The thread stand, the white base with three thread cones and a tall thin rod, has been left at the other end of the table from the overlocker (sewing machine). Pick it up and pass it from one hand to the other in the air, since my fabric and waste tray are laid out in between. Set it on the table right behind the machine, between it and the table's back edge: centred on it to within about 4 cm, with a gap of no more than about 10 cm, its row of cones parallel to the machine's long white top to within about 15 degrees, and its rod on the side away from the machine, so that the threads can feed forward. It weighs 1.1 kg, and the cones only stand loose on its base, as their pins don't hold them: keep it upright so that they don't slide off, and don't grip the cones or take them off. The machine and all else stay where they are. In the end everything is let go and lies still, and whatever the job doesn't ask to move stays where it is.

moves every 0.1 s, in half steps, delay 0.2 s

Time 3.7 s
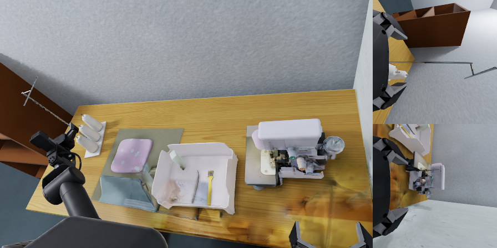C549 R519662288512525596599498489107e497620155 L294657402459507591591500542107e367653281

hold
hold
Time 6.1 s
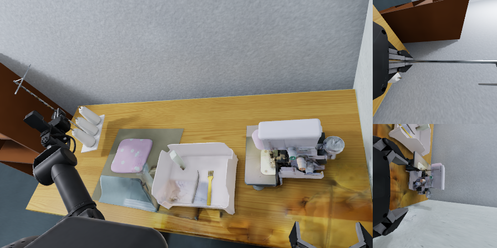C549 R519662288512525596599498489107e497620155 L299644414464511592593500537007e364647291

L500468500506500503494
L498470502506500503494
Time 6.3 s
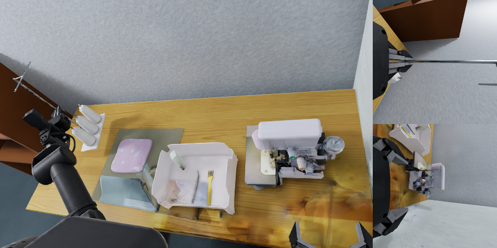C549 R519662288512525596599498489107e497620155 L301643414465511593593500536007e365647290

L498468502506500503494
L498468502506500503494
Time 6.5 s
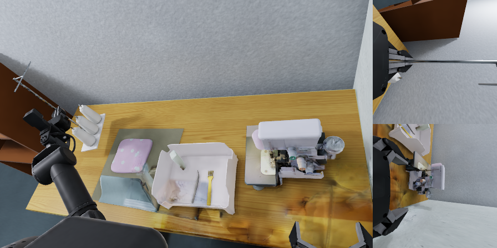C549 R519662288512525596599498489107e497620155 L301643414465511593593500536007e365647290

L498472502506500503494
L498480500
L498490500
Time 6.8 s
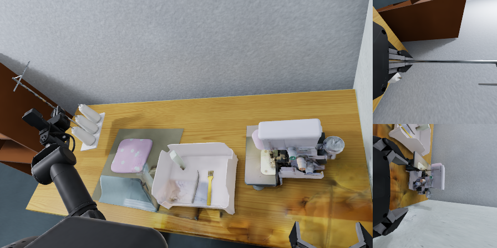C549 R519662288512525596599498489107e497620155 L301641414465509593593500535007e365647290

L498494500
hold
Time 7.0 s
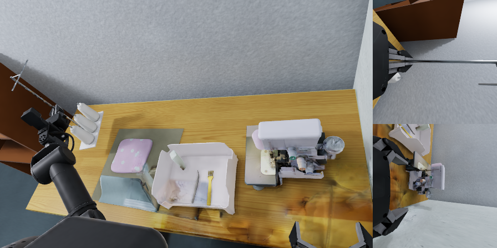C549 R519662288512525596599498489107e497620155 L301640414465508593593500536007e365647291

hold
hold
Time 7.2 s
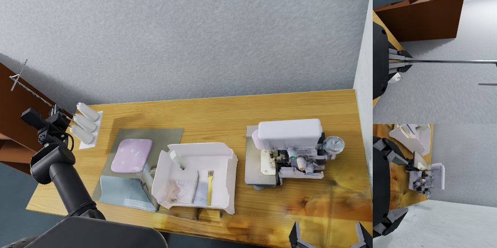C549 R519662288512525596599498489107e497620155 L301639414465508593593500536007e365647291

hold
R499494508502500500500e499508504
R498478531508502499500e498530514
R496454561518504498500e496558533
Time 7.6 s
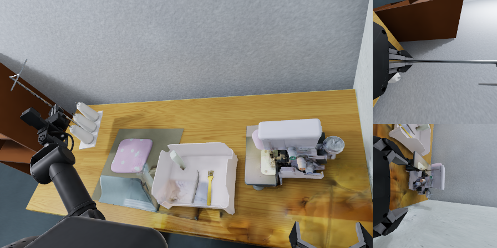C549 R519662289512525596599498489107e497621155 L301639414465508593593500536007e365647291

R493426588528506496500e495582553
R491400604534508496500e495598571
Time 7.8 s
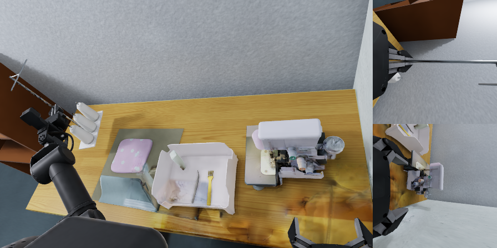C549 R519660292513522597599498487107e497624157 L301639414465508593593500536007e365647291

R488376608538508495500e497602587
R485358603542506495500e501598601
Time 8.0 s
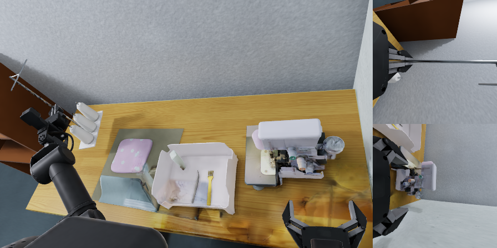C549 R518653301516513598599497485107e496633163 L301639414465508593593500536007e365647291

R484350591542506495500e502588607
R483354573538506495500e504574606
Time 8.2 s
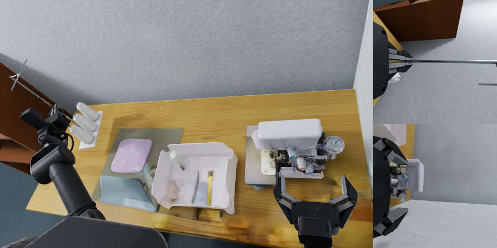C549 R517641312519500598598497481107e496642172 L301639414465507593593500536007e365647291

R481366555534504496500e503556596
R485392536528502496500e502540578
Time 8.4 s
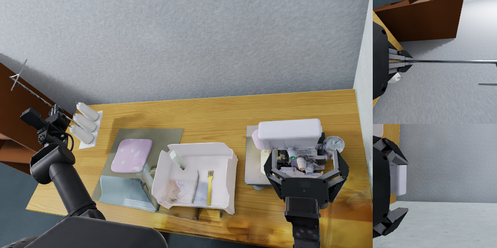C549 R516627320521487597598498478107e496651182 L301639414465507593593500536007e365647291

R490432519516502500500e503522550
R495470507506500501500e503510522
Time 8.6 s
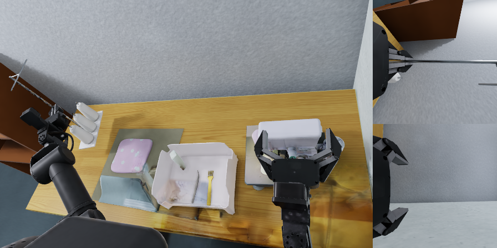C549 R514615325522476595597499477107e497656190 L301639414465507593593500536007e365647291

R496490503
hold
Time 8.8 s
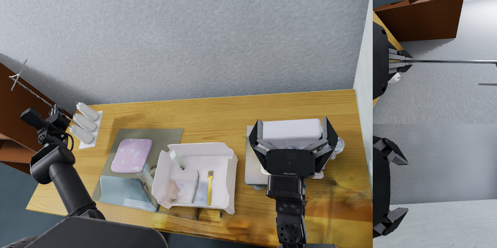C549 R514609326523472593597500476107e497658195 L301639414465507593593500536007e365647291

hold
hold
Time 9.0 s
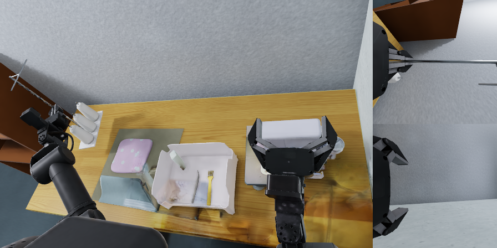C549 R514609326523472593597500477107e497658195 L301639414465507593593500536007e365647291

R499500504e501502504
R496504519500498502500e504508518
R493512537499496506500e509514539
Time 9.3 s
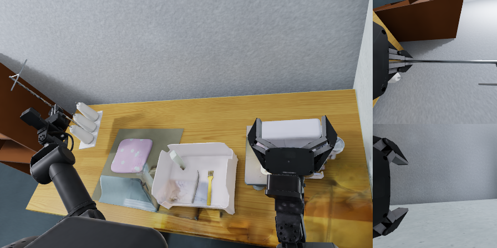C549 R514609327522472593597500477107e497658195 L301639414465507593593500536007e365647291

R487514558497494508500e512520559
R482512575495492511500e516522579
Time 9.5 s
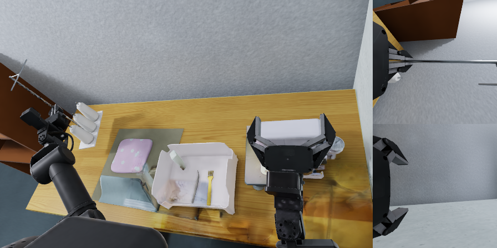C549 R513609329522472594597501478107e497659198 L301639414465507593593500536007e365647291

R473508590495490511500e519520596
R467502603495488511500e522516610
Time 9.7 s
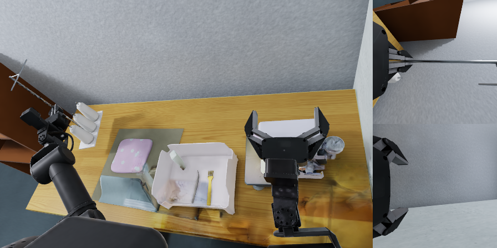C549 R512612335521475595598504480107e499661204 L301639414465507593593500536007e365647291

R458496612493486509500e526508624
R453486617493484507500e527496632
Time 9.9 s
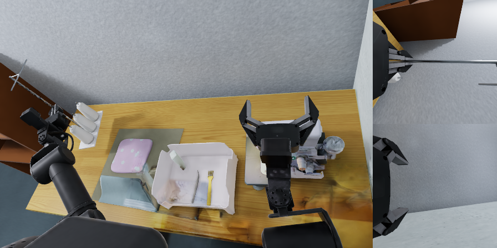C549 R509613345518478596598508484107e501663214 L301639414465507593593500536007e365647291

R447474618492482503500e528484636
R443464616490482499500e528470638
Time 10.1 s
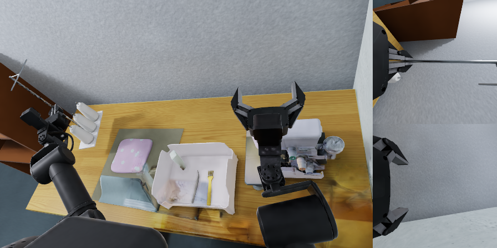C549 R505613356513482597599511489107e503663226 L301639414465507593593500536007e365647291

R442452610490484497500e526456638
R443442602491484495500e525444632
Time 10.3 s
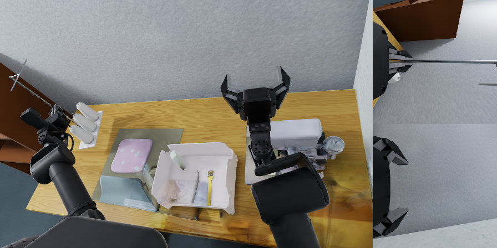C549 R499612368507486599599512495107e506661239 L301639414465507593593500536007e365647291

R445438592491486491500e524436620
R450438579491488489500e520428610
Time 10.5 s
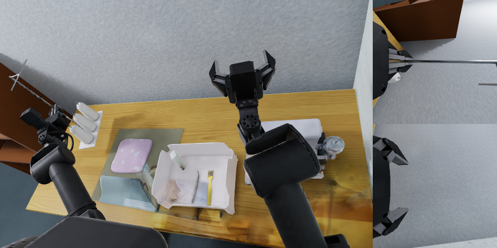C549 R493608379501491600599512500107e509657253 L301639414465507593593500536007e365647291

R454436566491490489500e517426597
R463438553492492489500e515426581
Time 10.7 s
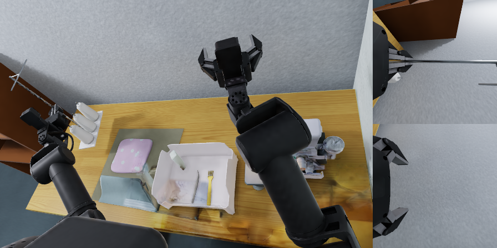C549 R488603387496495600599509505107e511650264 L301639414465507593593500536007e365647291

R469442542494494489500e511432567
R476452531495496491500e509442551
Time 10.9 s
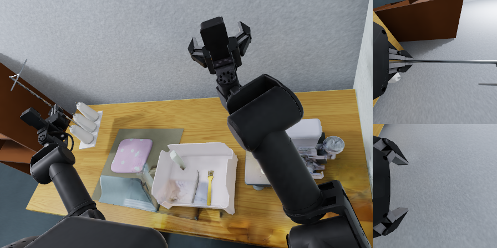C549 R483598394492499600600506508107e513643273 L301639414465507593593500536007e365647291

R483464520495496493500e505456536
R491476511e503472522
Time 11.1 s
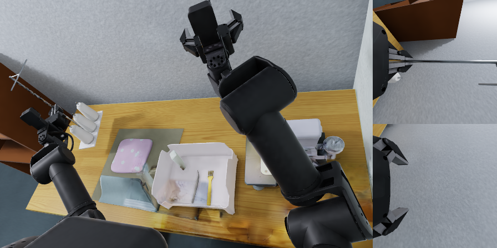C549 R480593397490502600599502510107e514637279 L301639414465507593593500536007e365647291

R497490504e501488508
hold
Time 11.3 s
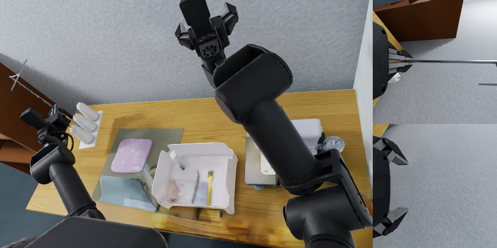C549 R479589399489503599599500511107e514633282 L301639414465507593593500536007e365647291

hold
hold
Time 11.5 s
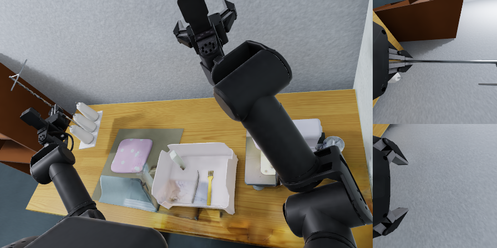C549 R478588399489503599599500511107e514632283 L301639414465507593593500536007e365647291

hold
L510496501
L520492501500502500494
L543486502500506500494
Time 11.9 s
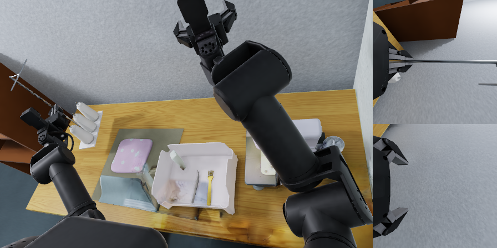C549 R478589399489503599599500511107e514632283 L301639414464507593593500536007e365647291

L559484502498510498494
L571480503498512498494
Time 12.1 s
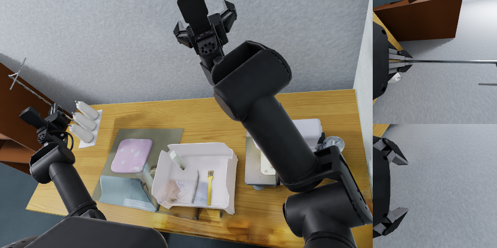C549 R478589399489503599599500511107e514632283 L303637415465507593594500535007e365647291

L575476502500512500494
L557482503500508502494
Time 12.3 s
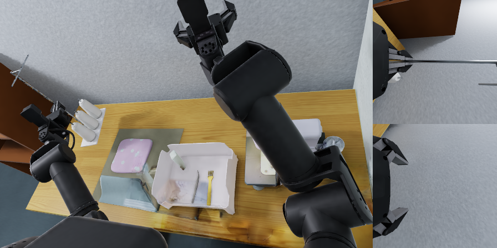C549 R478589399489503599599500511107e514632283 L308635415468508594595500532007e367649290

L559486502500508500494
L566484499498510500494
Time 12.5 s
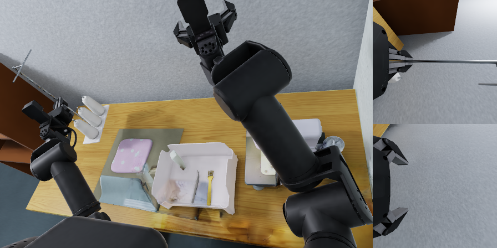C549 R478589399489503599599500511107e514632283 L315632415472507596596500529007e369650289

L557486501498508500494
L559486500500510500494
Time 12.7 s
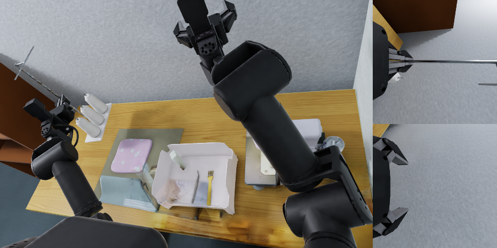C549 R478589399489503599599500511107e514632283 L320630415474507596597500526007e370650289

L566486499500510500494
L559490502500508500494
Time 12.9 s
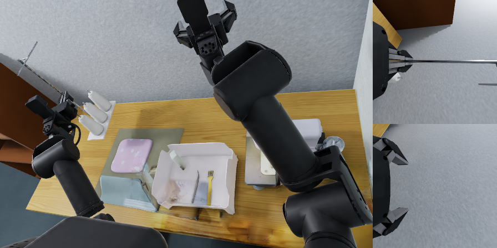C549 R478589399489503599599500511107e514632283 L325628415477507597597500523007e371651289

L561492502498510498494e499504492
L566490499498510498494e497504490
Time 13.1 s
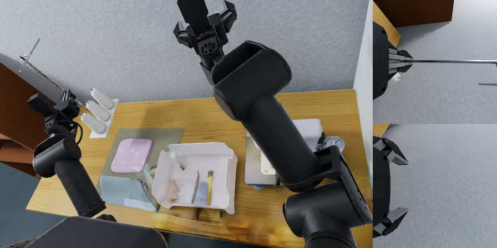C549 R478589399489503599599500511107e514632283 L331626415480507598598500520007e372652288

L558488498498510502494
L560490498498510502494
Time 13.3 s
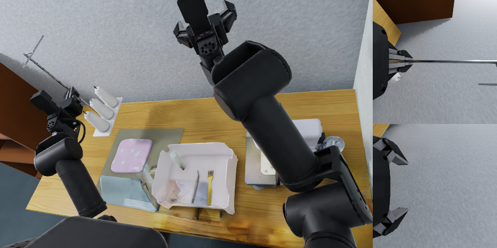C549 R478589399489503599599500511107e514632283 L337625416483507598598499517007e372652288

L566494497498510500494
L560494498500508500494
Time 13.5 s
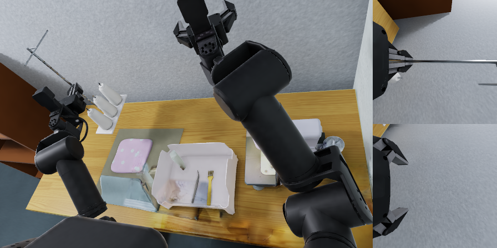C549 R478589399489503599599500511107e514632283 L342623416486507599599500514007e372652287

L562496498500510498494
L566496497498510498494e499504494
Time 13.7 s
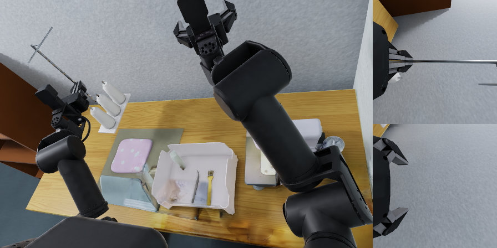C549 R478589399489503599599500511107e514632283 L349622415490507599599500510007e373653287

L558498498498510500494e495502493
L560500496498510502494
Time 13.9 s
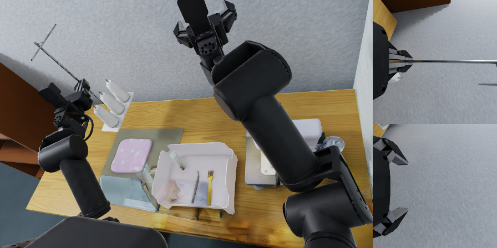C549 R478589399489503599599500511107e514632283 L354621415492507599600500508007e374653287

L564500494498510500494
L560498496500510500494
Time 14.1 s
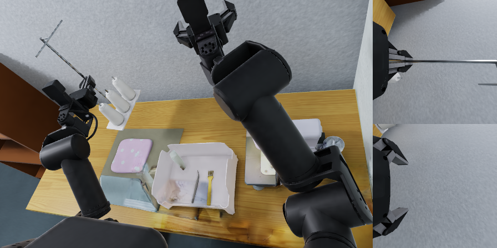C549 R478589399489503599599500511107e514632283 L360620415496507600600500504007e374653287

L564500498500510500494
L566500495500510500494e497502496
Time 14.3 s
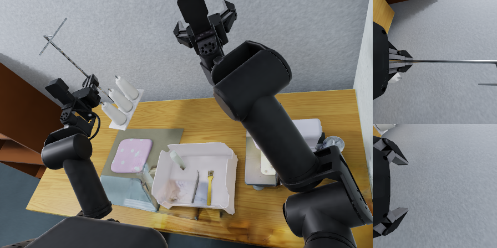C549 R478589399489503599599500511107e514632283 L366620415499507600600500501007e375653286

L560502496498510498494e493500495
L562506494498512500494
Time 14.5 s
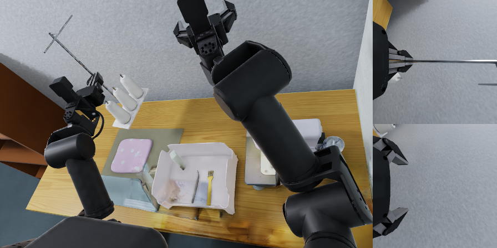C549 R478589399489503599599500511107e514632283 L371619415502507600600500498007e376654286

L564504494498510500494
L558502494500510500494
